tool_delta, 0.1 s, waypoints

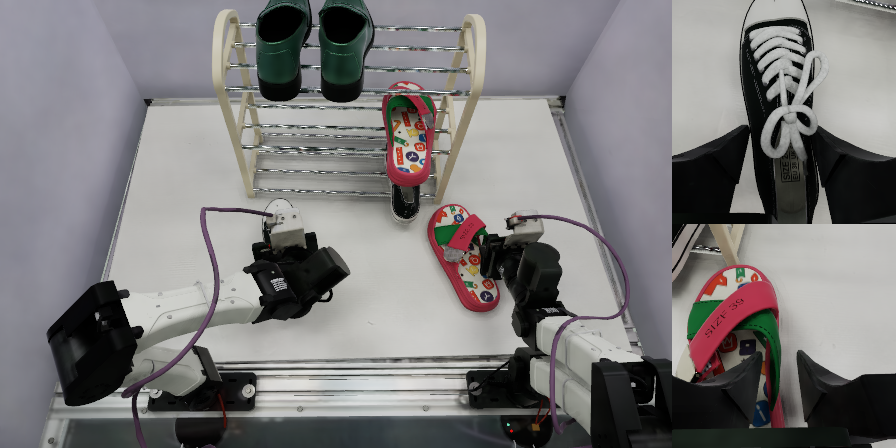R 330 884 455, -9 38 92, 100 0 10, 36. L -97 839 399, -17 55 82, 98 -1 21, 60. Camera 948, 0 87 50, 100 0 0

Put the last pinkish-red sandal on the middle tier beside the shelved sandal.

R500500500500500500464 L511522499501500500459
